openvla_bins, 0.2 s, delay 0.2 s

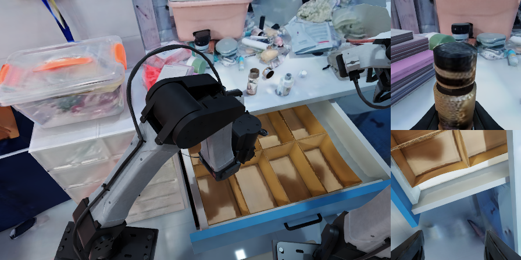R 383 -89 512, 12 47 87, 5 -88 47, 51. L 76 -80 705, -22 -76 61, 97 -21 9, 26. Camera 567, -5 -59 -80

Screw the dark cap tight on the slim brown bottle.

128 128 128 128 128 128 131 133 119 113 128 130 132 39
